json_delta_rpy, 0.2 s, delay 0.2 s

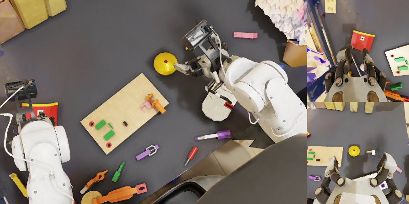R 461 -249 168, 82 10 -57, 14 -99 2, 120. L 551 203 125, 59 8 -81, -27 -92 -29, 28. Camera 208 46 1001, 22 -15 -96, -56 -83 0

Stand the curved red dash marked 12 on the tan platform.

{"left": {"position": {"x": -3.6, "y": -12.8, "z": -17.7}, "rotation": {"roll": 5.2, "pitch": 5.0, "yaw": -0.8}, "grip": 0.21}}
